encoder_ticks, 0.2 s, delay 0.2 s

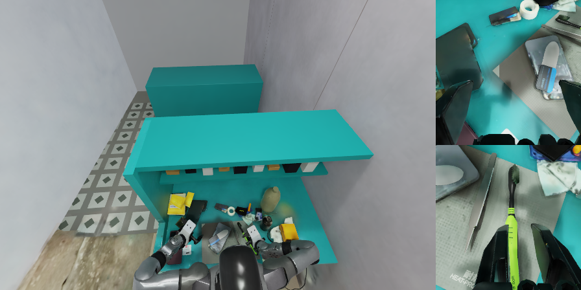R joints -47 -73 94 -37 80 -1 -45, 206 -121 69, 58 25 -77, 42 -91 2, 21. L joints -63 111 -94 -33 -74 -2 -11, 231 167 152, 52 -52 -68, -70 -71 1, 81. Camera -60 63 1131, 67 -4 -74, -6 -100 -1
1512,1217,3121,1633,2955,2036,1534,21,1337,3316,982,1672,1210,2027,1927,81

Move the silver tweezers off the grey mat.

1513,1215,3118,1621,2961,2037,1535,21,1337,3316,982,1672,1210,2027,1927,81
